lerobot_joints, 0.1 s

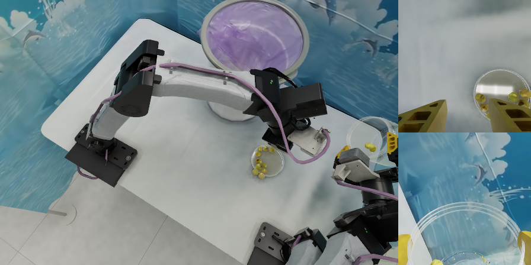R joints -30 40 12 24 -52 -68, 271 -318 225, 93 37 -4, 19 -38 90, 93. L joints -63 123 108 -44 4 35, 239 -173 141, 18 -48 -86, -96 9 -26, 36. Camera -99 -69 758, 35 18 -92, 49 -87 1
{"right_j1.pos": -30.2, "right_j2.pos": 40.0, "right_j3.pos": 11.7, "right_j4.pos": 24.4, "right_j5.pos": -52.0, "right_j6.pos": -68.2, "right_grip.pos": 99, "left_j1.pos": -62.6, "left_j2.pos": 123.4, "left_j3.pos": 108.0, "left_j4.pos": -43.8, "left_j5.pos": 3.5, "left_j6.pos": 35.3, "left_grip.pos": 38}

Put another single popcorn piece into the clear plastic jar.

{"right_j1.pos": -30.2, "right_j2.pos": 40.0, "right_j3.pos": 11.7, "right_j4.pos": 24.4, "right_j5.pos": -52.0, "right_j6.pos": -68.2, "right_grip.pos": 91, "left_j1.pos": -62.8, "left_j2.pos": 124.6, "left_j3.pos": 104.2, "left_j4.pos": -45.4, "left_j5.pos": 1.5, "left_j6.pos": 39.4, "left_grip.pos": 39}
